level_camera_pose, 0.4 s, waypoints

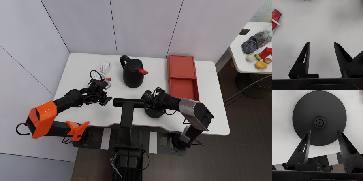R 147 881 351, 10 94 33, 94 3 -35, 50. L -154 822 399, 42 79 44, 72 1 -70, 47. Camera 961, 2 88 47, 100 -2 0
R537720338510594533594503465050 L461706350542579544572501430047

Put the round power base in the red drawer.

R534722338511594533594501466050 L461703350544576547573500431050
